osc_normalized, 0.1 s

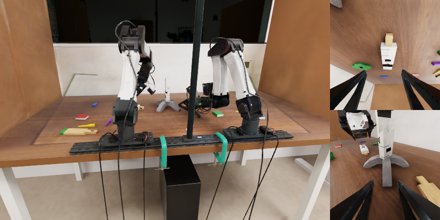R 345 -43 50, 67 70 -26, 72 -69 0, 50. L 428 223 93, 16 36 -92, -96 29 -6, 74. Camera -597 174 378, 93 -11 -36, -12 -99 0

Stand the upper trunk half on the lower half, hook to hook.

[0.000, 0.000, 0.000, 0.000, 0.000, 0.000, 0.02, 0.001, 0.008, -0.015, 0.012, 0.003, 0.002, -0.47]
